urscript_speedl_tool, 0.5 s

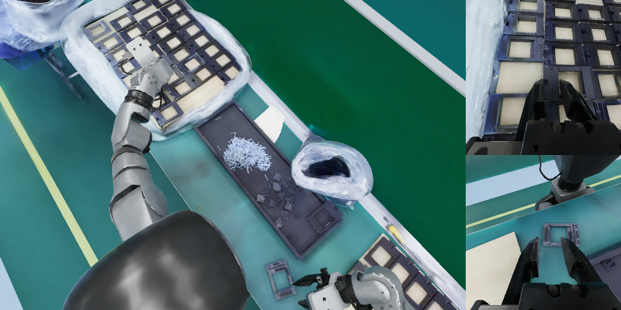R 153 609 -131, -68 70 -22, -30 1 95, 34. L -253 616 485, -40 70 59, 78 -9 63, 24. Camera 663, 0 95 31, 100 0 0

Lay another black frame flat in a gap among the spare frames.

speedl(in_tool([0.000, 0.000, 0.000, 0.00, 0.00, 0.00]), a=5) # right
rq_move(144) # right
speedl(in_tool([-0.002, 0.005, 0.002, 0.11, -0.01, 0.12]), a=5) # left
rq_move(217) # left
